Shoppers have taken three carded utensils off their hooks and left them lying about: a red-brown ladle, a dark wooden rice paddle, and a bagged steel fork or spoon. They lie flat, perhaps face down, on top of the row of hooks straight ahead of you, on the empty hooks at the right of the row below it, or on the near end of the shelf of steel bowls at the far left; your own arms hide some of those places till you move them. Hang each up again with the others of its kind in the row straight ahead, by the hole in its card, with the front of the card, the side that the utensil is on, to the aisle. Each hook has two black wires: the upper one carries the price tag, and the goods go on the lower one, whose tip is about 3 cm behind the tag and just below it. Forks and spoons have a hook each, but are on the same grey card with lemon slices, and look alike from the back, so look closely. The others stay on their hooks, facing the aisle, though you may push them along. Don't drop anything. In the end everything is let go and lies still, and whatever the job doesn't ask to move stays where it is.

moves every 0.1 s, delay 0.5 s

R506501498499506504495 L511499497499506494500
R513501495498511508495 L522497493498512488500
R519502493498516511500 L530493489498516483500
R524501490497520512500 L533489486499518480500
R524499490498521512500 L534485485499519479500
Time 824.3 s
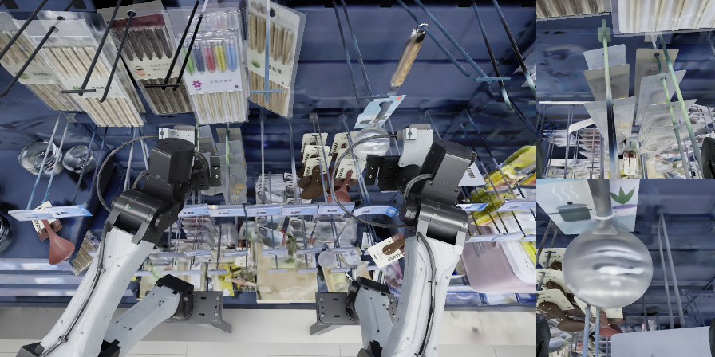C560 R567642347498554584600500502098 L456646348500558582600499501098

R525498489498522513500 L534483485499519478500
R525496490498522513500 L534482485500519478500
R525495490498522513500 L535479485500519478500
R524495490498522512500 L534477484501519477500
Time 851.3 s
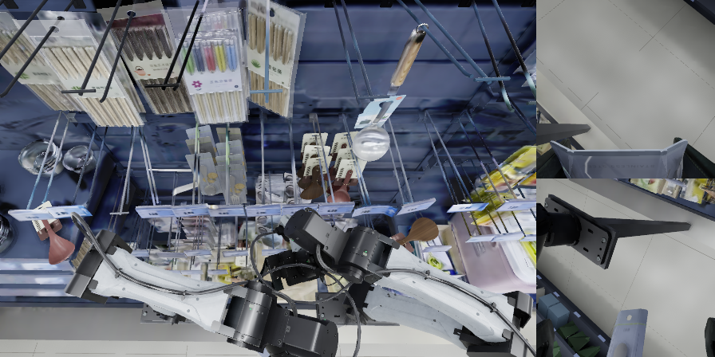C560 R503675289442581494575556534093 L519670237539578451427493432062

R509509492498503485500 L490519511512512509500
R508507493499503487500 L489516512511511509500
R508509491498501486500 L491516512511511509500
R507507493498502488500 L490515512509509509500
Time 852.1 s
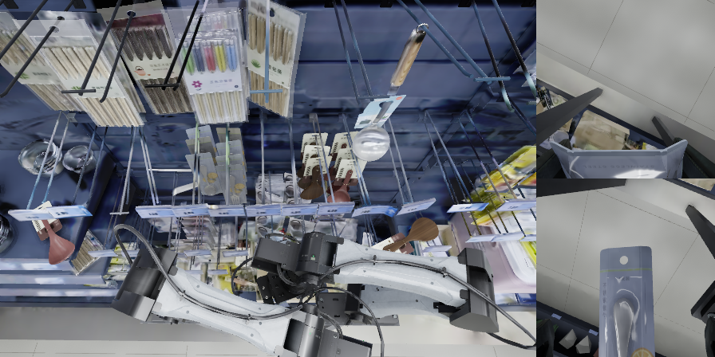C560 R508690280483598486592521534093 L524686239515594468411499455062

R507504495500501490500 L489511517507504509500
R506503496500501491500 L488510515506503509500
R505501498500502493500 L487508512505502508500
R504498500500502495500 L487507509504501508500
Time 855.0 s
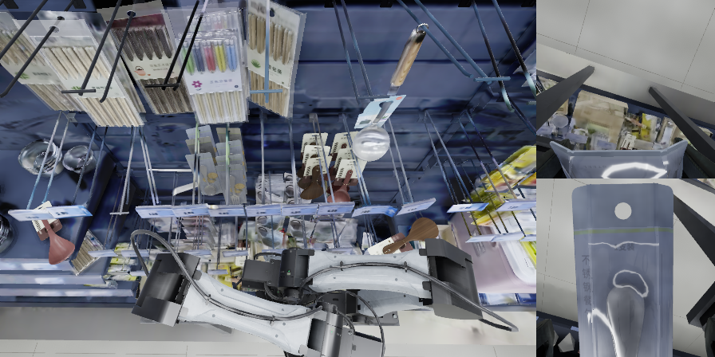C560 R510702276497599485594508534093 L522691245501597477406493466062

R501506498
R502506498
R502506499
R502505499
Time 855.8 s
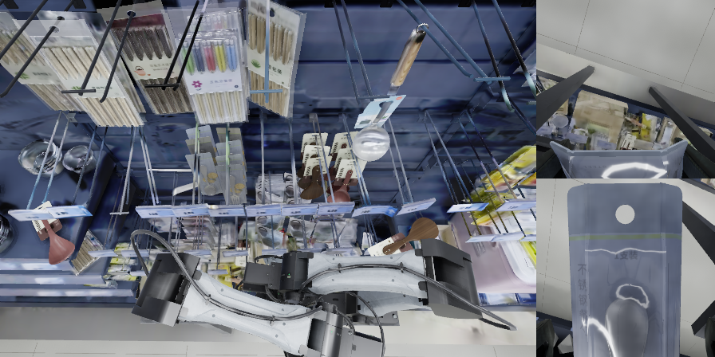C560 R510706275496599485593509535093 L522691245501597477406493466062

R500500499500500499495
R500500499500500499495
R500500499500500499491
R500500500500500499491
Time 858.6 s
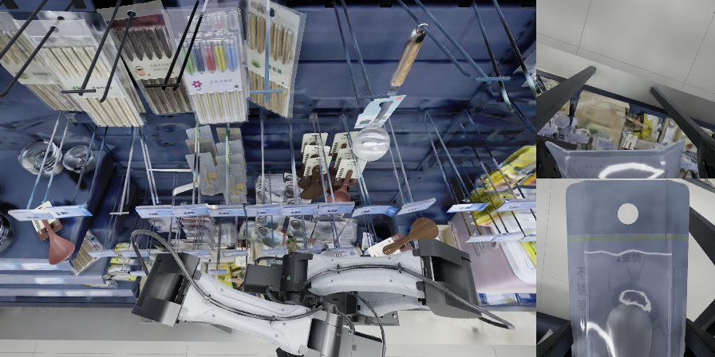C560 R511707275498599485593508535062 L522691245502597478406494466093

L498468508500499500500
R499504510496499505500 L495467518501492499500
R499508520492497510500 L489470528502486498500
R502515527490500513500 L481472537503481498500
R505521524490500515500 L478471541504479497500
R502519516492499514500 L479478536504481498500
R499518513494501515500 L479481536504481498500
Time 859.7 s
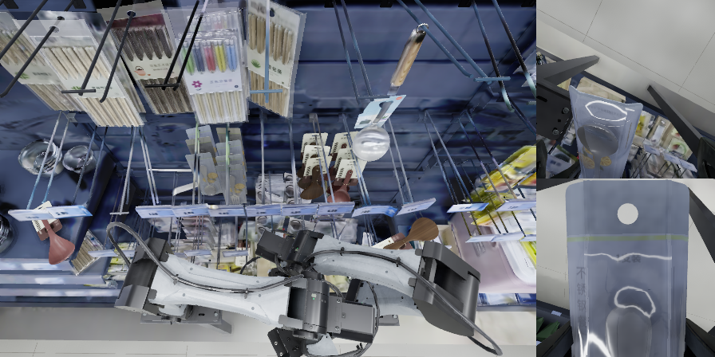C560 R512711286486596477595519525062 L519677256508598480414497450093

R495515508498510511500 L480486532504483498500
R493513508500511511500 L478485533505482497500
R490510509501514511500 L476486534505481497500
R492508508501513509500 L479489529504484497500
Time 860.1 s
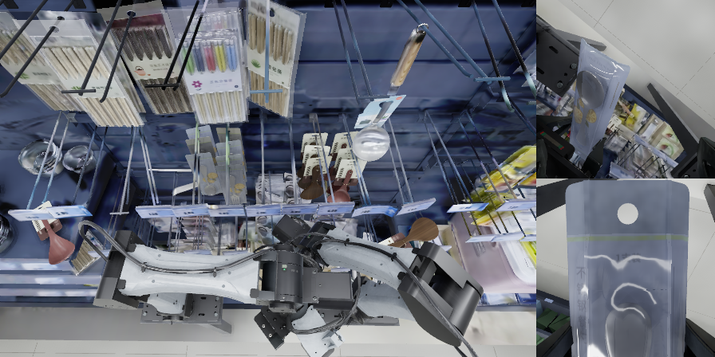C560 R512716291473593475594531515062 L513672266514598484424500435093

R488503509502515509500 L477487531505483497500
R485500511504517509500 L476487532505481497500
R487500508503514508500 L479490528504484498500
R485497509504514507500 L476489529505483497500
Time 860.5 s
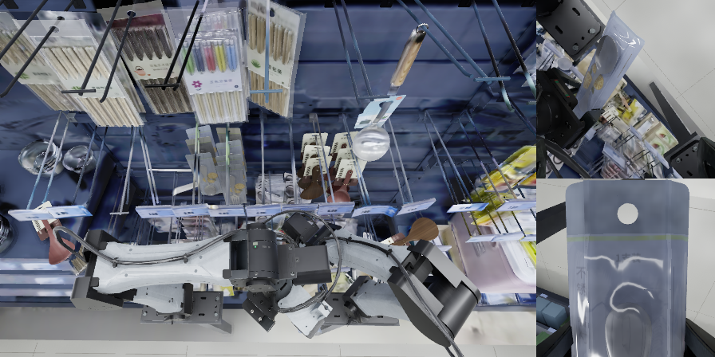C560 R512721294463590477592539504062 L507667275519598490437504422093

R481494513506515507500 L474488530505481496500
R482493512507513507500 L478490525504484497500
R481490514508513506500 L476489526505483496500
R482490512508514504500 L475489528505482496500
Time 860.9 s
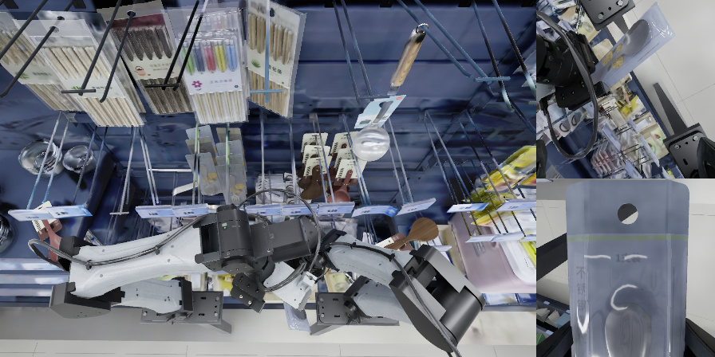C560 R510722297455588484589545493062 L502664283524597495450508414093

R486493510507511503500 L480491524504485497500
R484488513510511503500 L477489525505484497500
R481484517512511502500 L475488527506482496500
R483485515511508502500 L480489522505486496500
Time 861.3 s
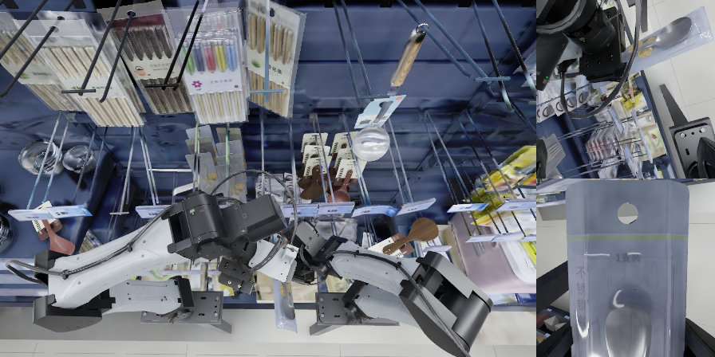C560 R505720299448585493585550485062 L495660292528596504468513406093

R479479519514507501500 L477486523506485495500
R477478520516506499500 L475485526507484496500
R481482516514505499500 L480487522506487496500
R482484516515503497500 L479485522507486496500
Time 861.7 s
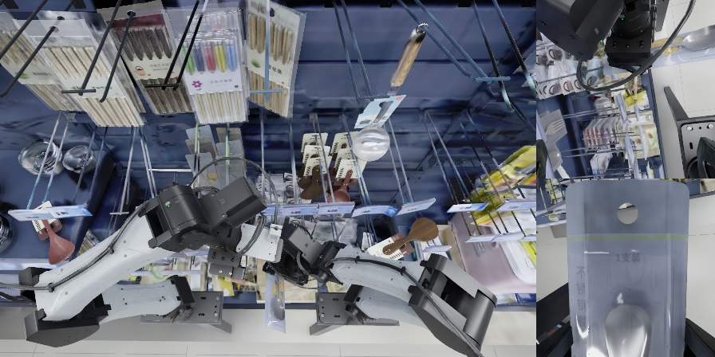C560 R501718300447585504583552480062 L488657301530595512487517402093

R483485515516502495500 L476484524507485496500
R484487512514501496500 L480485520507487496500
R480486512515498496500 L478484521507487496500
R480488511516496494500 L476484521508486496500
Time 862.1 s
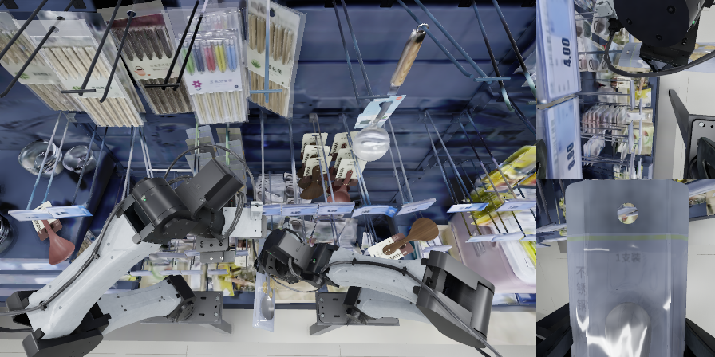C560 R494712303447584515582555485062 L480654309529593521507520402093

R483490509514496495500 L479485520507488496500
R481492508514492495500 L477486520508488496500
R481496508515489494500 L476485523508487496500
R481498506513489495500 L479485521508488496500
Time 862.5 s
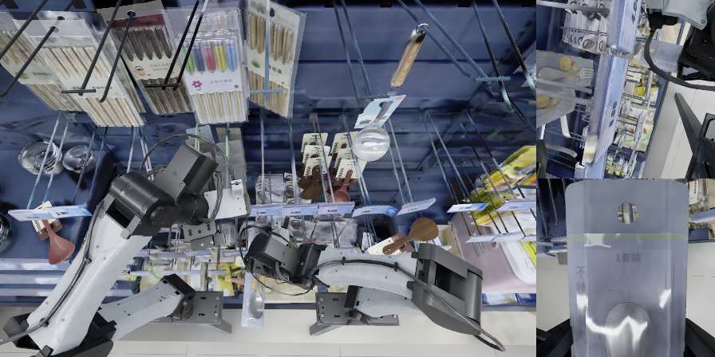C560 R489709305450583524584553492062 L473652315527592529524523406093

R479499505513486496500 L478485523509488496500
R477500505513484497500 L476486525509488496500
R477500505512485498500 L476487525508488497500
R477500504511483499500 L474487526509488497500
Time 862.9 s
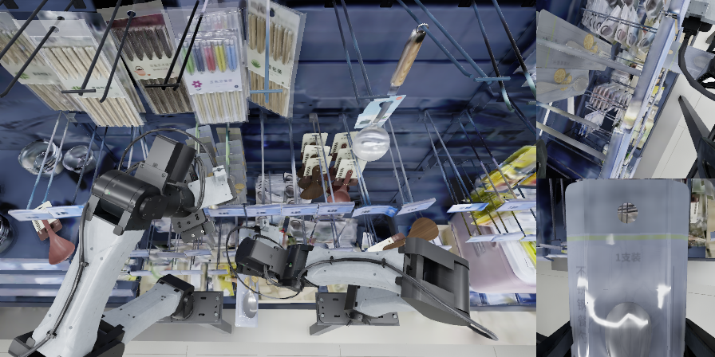C560 R483706306452582531586550501062 L465650320523591535538525411093

R478500503511482499500 L472486527509488497500
R478500503510482500500 L470487527509488498500
R479499501509481501500 L468487527509488498500
R480497500509481502500 L467487527510489498500
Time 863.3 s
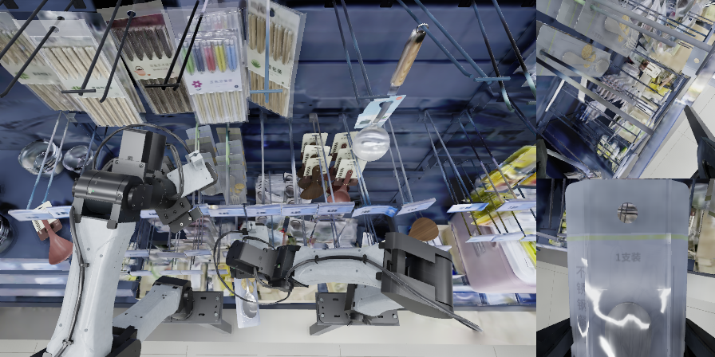C560 R479709306455583532589541519062 L454648327517589543557527422093

R481495500509481503500 L465487526510488499500
R483494499509481503500 L464486526510489499500
R486493498509482504500 L463486526510489499500
R488492498509482504500 L460487526510489499500
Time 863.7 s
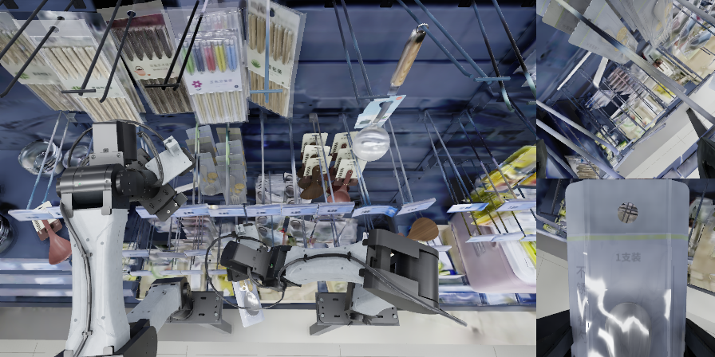C560 R475711306454583531587535535062 L443648333511587548570528434093

R491493499507487504500 L473488520509493500500
R494491499508488505500 L472487519509494501500
R494488499509488506500 L468487519509493501500
R494485499510487507500 L459487521510490501500
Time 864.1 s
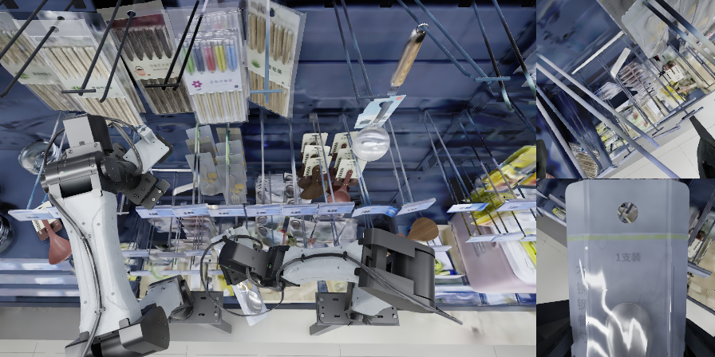C560 R472710305448581527579532553062 L430648338505586551581527448093

R493485500509489507500 L467489519509493501500
R493484501510490508500 L467488518509493501500
R494484501511490508500 L464486518509493501500
R494482502512490509500 L456486518510491501500
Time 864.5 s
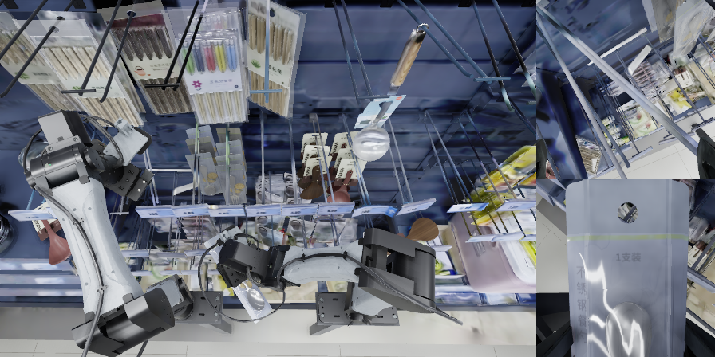C560 R470709304444579525571529564062 L420647343500584554587527458093

R493483502510492509500 L466488516508494502500
R492482503511493509500 L467488515508494502500
R492481504513494509500 L464486515509493502500
R492480504514494510500 L455486516510491501500
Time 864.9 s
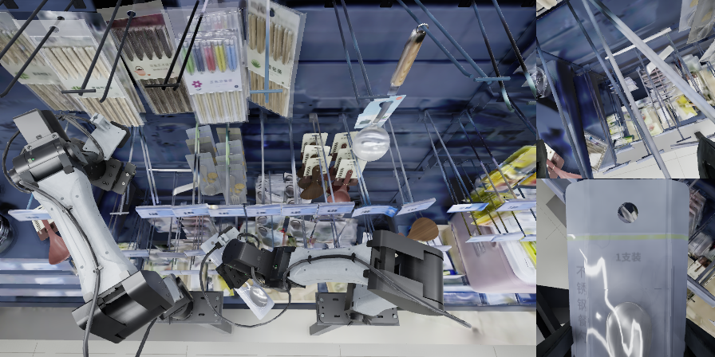C560 R469706303439576524563527573062 L408648346495582556591526469093

R493482505513495509500 L463488513508493501500
R493481507514497510500 L464489514508494501500
R493481507515498510500 L462488513509493501500
R493479508516498511500 L455488513510491501500
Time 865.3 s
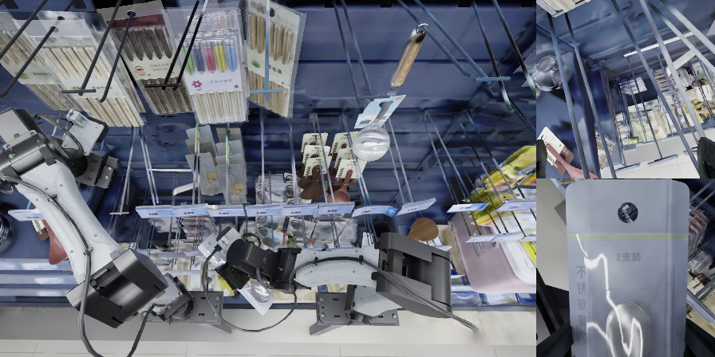C560 R468703303434571525556523580062 L397648348491581558594526478093

R492480506514499510500 L463489512509493501500
R492478507514500510500 L463490512509493501500
R492477507515501511500 L461489511509493501500
R494478508516502511500 L453490510510492502500
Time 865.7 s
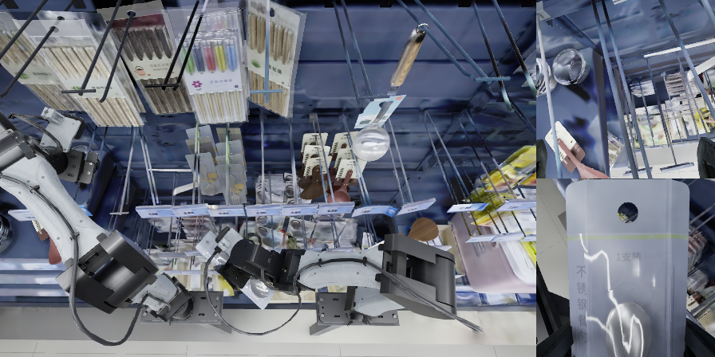C560 R468700304430565529551518584062 L385648350487579560596525488093

R495481507514502510500 L462491509509494502500
R495481508514503510500 L463494508509494502500
R495481509514504510500 L461494508510493502500
R496483509515505509500 L453494507510492502500
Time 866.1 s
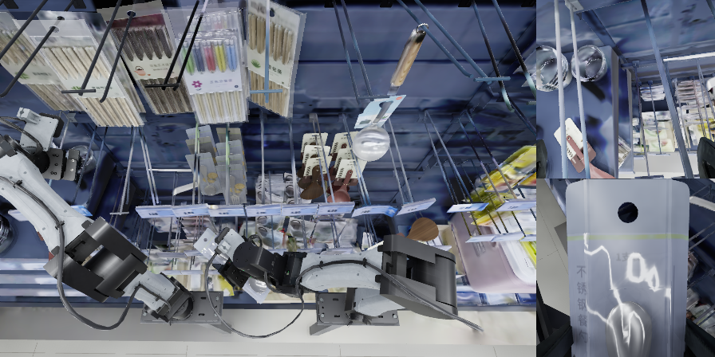C560 R466698306426558534549512586062 L373649352483577562597523497093

R497487508512505508500 L460493506509493502500
R498487508511506508500 L461496505509493502500
R499487509511507509500 L461498503510493502500
R500487510512508509500 L454501501510492502500
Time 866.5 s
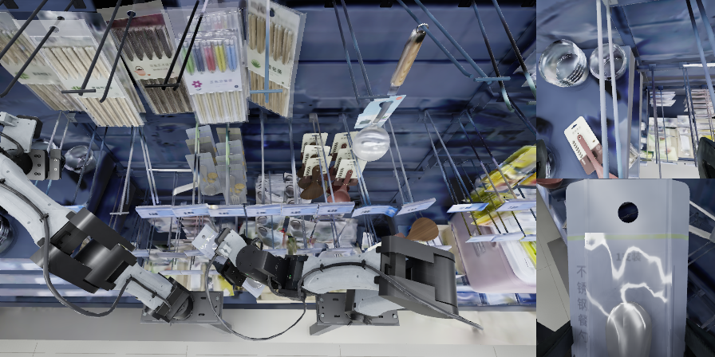C560 R465694307423549541550505587062 L362650352480574564597522506093

R501488508510507508500 L461500501509493502500
R501487509510508508500 L463503500509493502500
R501487509510510509500 L463503498510493503500
R502489510510511509500 L459508495510492502500
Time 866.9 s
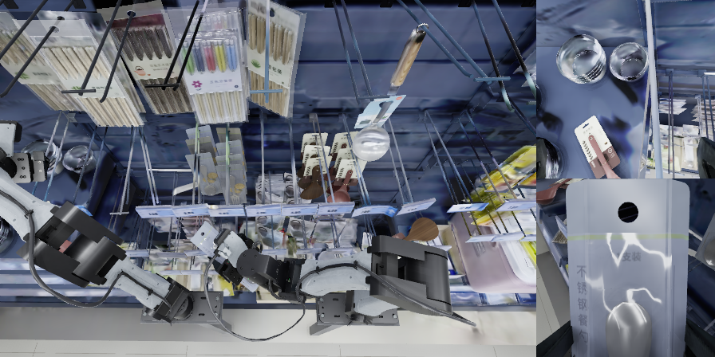C560 R464692309423542549553499585062 L351653351475572565597520515093

R504491508508509508500 L466511496508493501500
R505489509508510508500 L468517495507493500500
R506488510508512509500 L470519493508493500500
R506490510509513508500 L466522490508492501500
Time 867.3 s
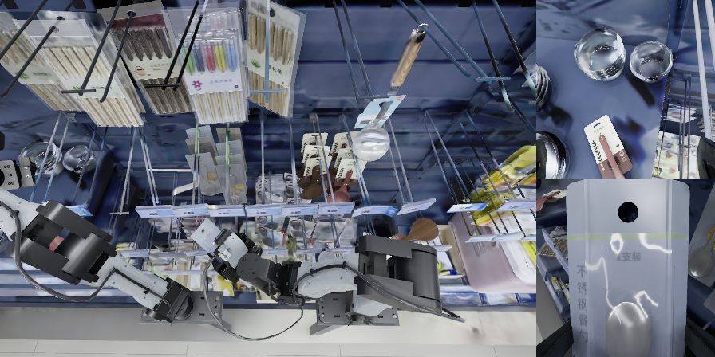C560 R464691312425535556558494581062 L340657349471569567596517524093

R506490508507511508500 L470517491507493501500
R506488509507512509500 L473520491507493502500
R506487510507513509500 L476522491508492502500
R506489511508515509500 L476528488508491502500
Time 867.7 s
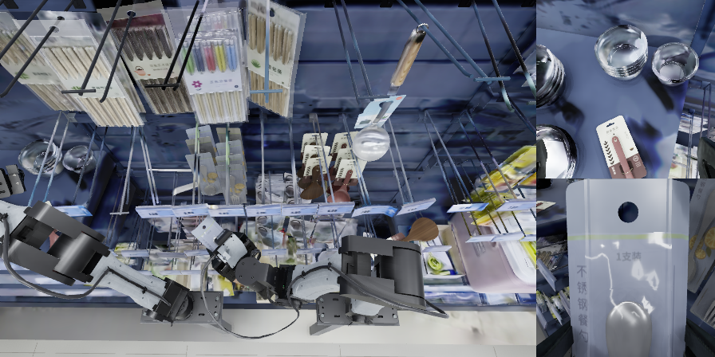C560 R464691314429529565565491575062 L331662346466566567593514533093

R504488508507512509500 L478519491507493502500
R504485508506513510500 L482520491506493503500
R505484509506514510500 L487523491506493503500
R505485510506515510500 L491531489505491502500
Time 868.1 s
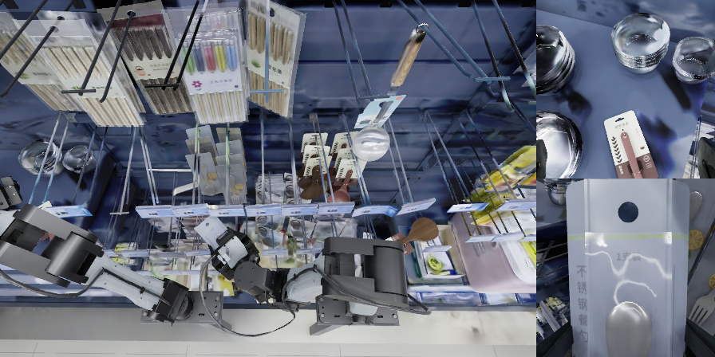C560 R465692317436524573573489568062 L324671341462564567591511541093

R505488508505513508500 L490522490505492502500
R505489507505512508500 L491519491505492504500
R504488506505513508500 L494522490504492504500
R503489506505513508500 L500532488503491502500
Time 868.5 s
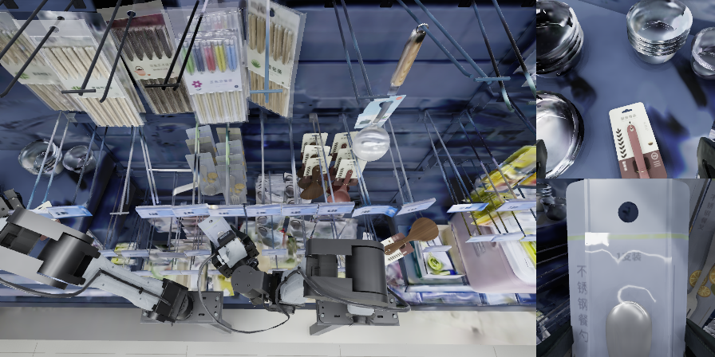C560 R466693319443519580579487560062 L320680337459563566587507548093

R503490505504511507500 L498523490502492503500
R504489505504511507500 L497520491502492504500
R504489505504512507500 L499522492502492505500
R503489505504512507500 L503528491502491503500
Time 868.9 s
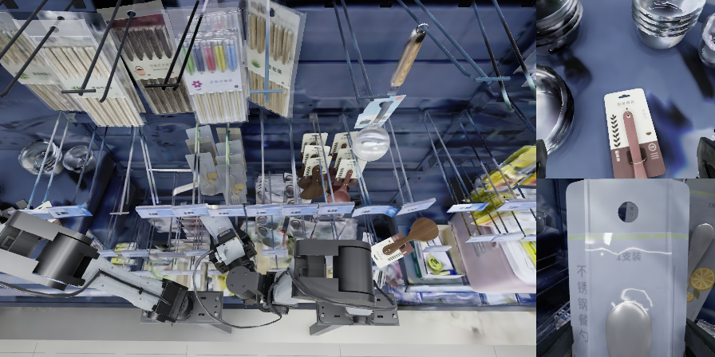C560 R467691322453513587587488548062 L322693333457562565584502554093

R503491504503511507500 L503525492502492503500
R504491503503509506500 L499518495502493504500
R504492502502508506500 L497511497501494505500
R504493501502507505500 L497508497501495505500
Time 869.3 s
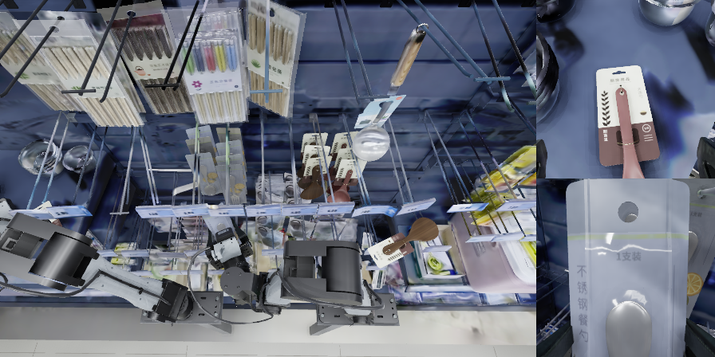C560 R467689324461509592591490540062 L326702331456563564581498558093

R503495501502506505500 L497508497501496504500
R503496500501505504500 L497508498501496504500
R503497500501504503500 L497507498500497503500
R503496500501504503500 L498506498500497503500
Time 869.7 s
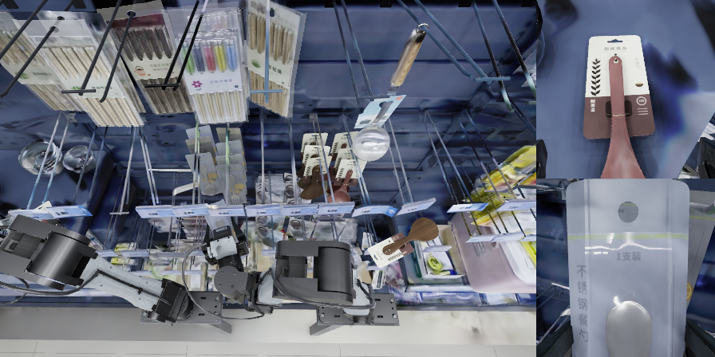C560 R466687326470505595595493530062 L331713328454564561577496563093

R502497500501503503500 L498505499500497503500
R502497500501503503500 L499507499500497503500
R502498500501503503500 L499506500500498503500
R502499499501502503500 L497503500500498503500
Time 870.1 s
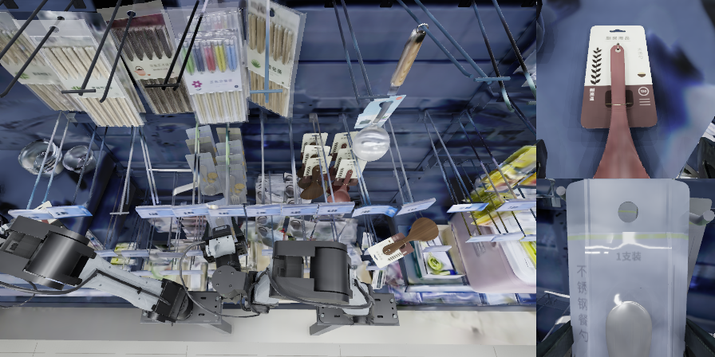C560 R466685327475503597597495525062 L332716327452564560575496566093

R502500499501502503500 L496500501500499503500
R502500499501501503500 L495499502500499503500
R502500499501501503500 L496499502500499503500
L496499502500499503500
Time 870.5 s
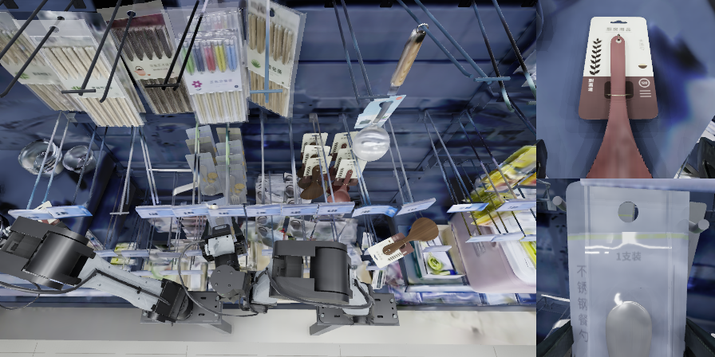C560 R466684327478502597597496523062 L333719326451564559574495567093

L496499501
L497500500
hold
hold
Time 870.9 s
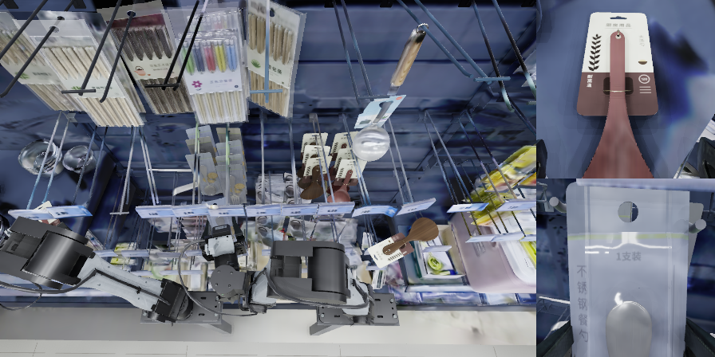C560 R467684327479501598598496521062 L334719326451564559574496567093

hold
hold
hold
hold
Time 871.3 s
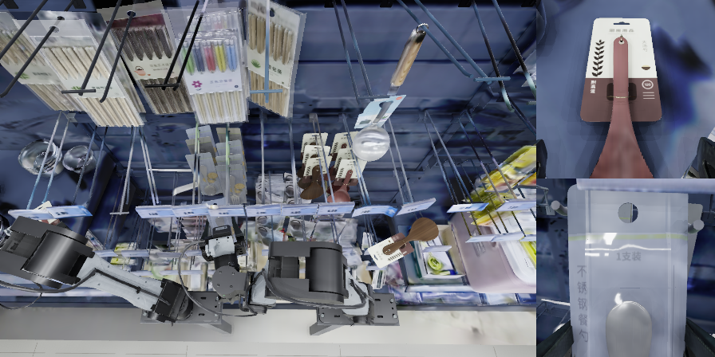C560 R466684327478500598598498522062 L333719326449563558574497568093

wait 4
R494500501499500499500
R486500502500499498500
R486500502
R481500502
R481500502500497498500
R479499503500496498500
R482500502500496497500
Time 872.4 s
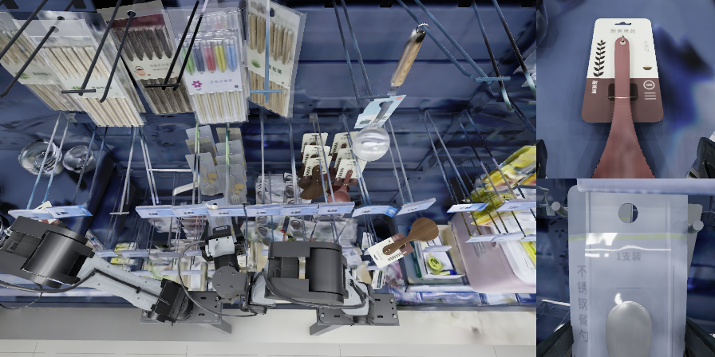C560 R466684327479500598598498521062 L332719326448563558574498568093

R483501502500495497500
R482501501500495497500
R481501501500495497500
R480500501500495497500
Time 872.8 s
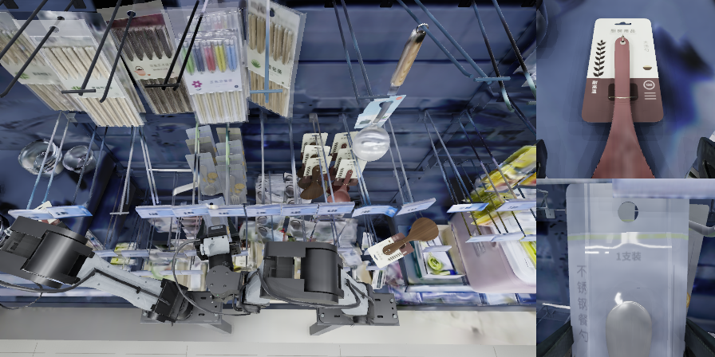C560 R464683328481500598598500519062 L332719326448563558574498568093

R480500502500494497500
R483501501500494497500
R486501500500495497500
R487501500500495497500
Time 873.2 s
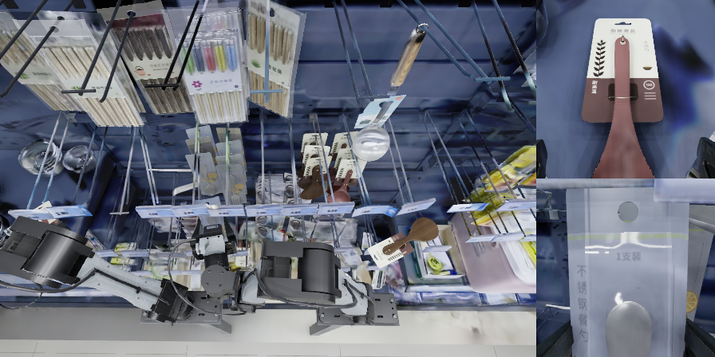C560 R461683328481500598598500519062 L332719326448563558574498568093

R488501500500495497500
R488500501500495497500
R488501500500495497500
R489501500500495497500
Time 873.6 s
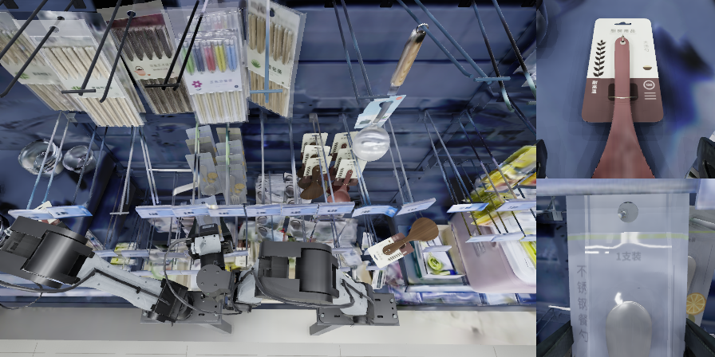C560 R459683328481500598598501519062 L332719326448563558574498568093

R493501500500496498500
R496501500
hold
hold
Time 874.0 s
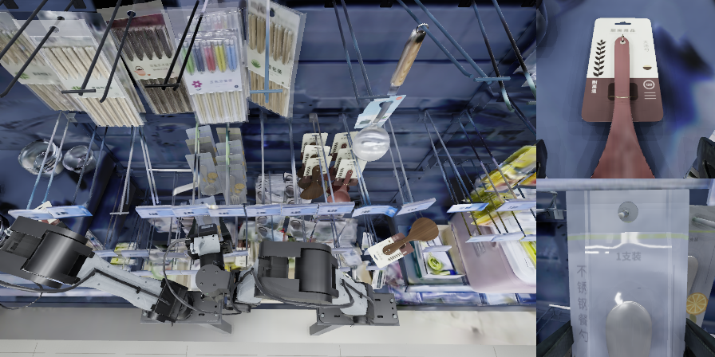C560 R458683328480500598598500520062 L332719326448563558574498568093

hold
R502499501
R501499501
hold
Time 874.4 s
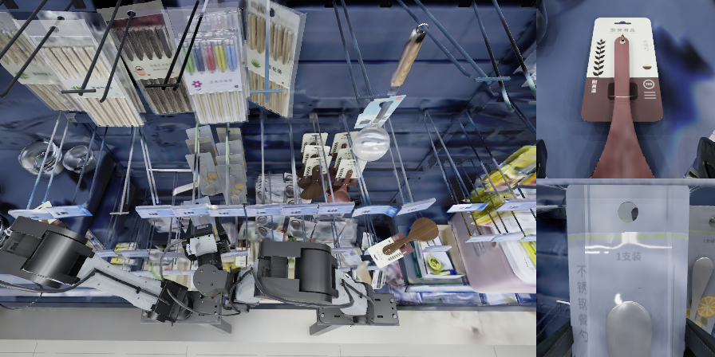C560 R456683327476500597597497524062 L332719326449563558574498568093

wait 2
R503499499
R505500498500500499500
R505500498
R504500498
R504500498
R504500498
R504500498
R504500498
R503499498
R502497498
R501496499
R501495500
R500495500
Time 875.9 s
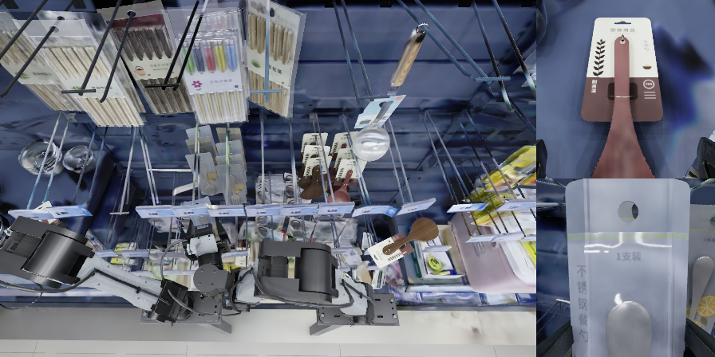C560 R456684328475501597597496525062 L332719326449563558574498568093

R500495500
R500497500
hold
hold
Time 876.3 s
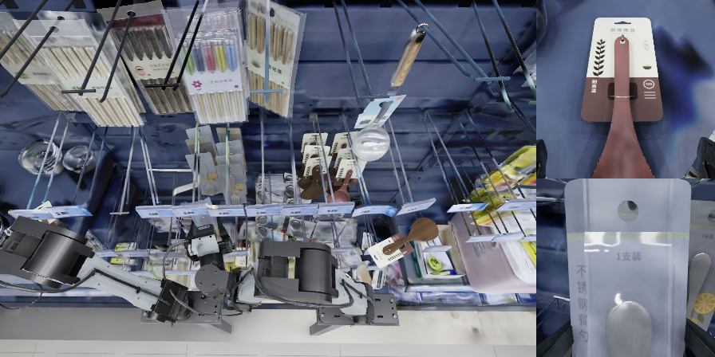C560 R457685328475501597597495525062 L332719326449563558574498568093

hold
hold
R500500502
R500500503500501501500
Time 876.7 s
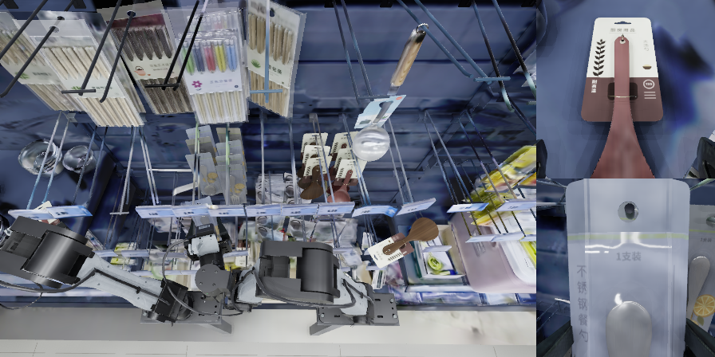C560 R457684328475501597597496525062 L332719326449563558574497568093

R499500505
R498501507500502501500
R498501509
R497501509500503501500
R495504509
R495506509
R495506509
R495507510
R494506511
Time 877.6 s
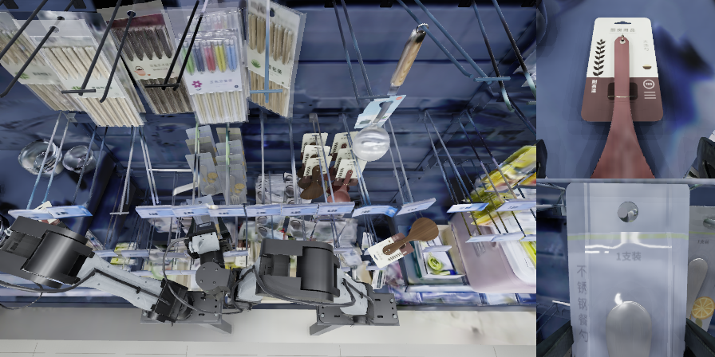C560 R457683329477500597597497523062 L332719326449563558574497568093

R495506513
R495505513500502500500
R496505511
R495504508
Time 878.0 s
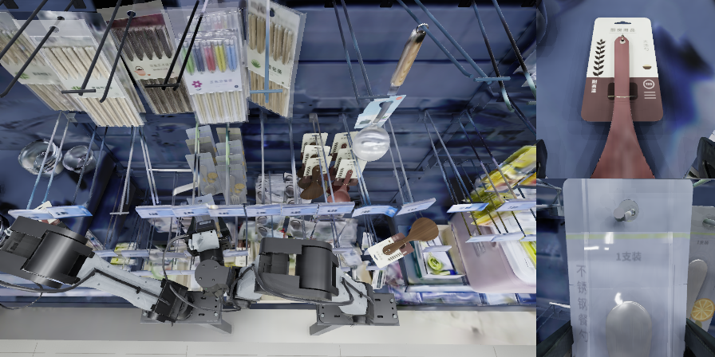C560 R457683330478500598597497522062 L332719326449563558574497568093

R495504506
R495503506
R496504506
R496503506
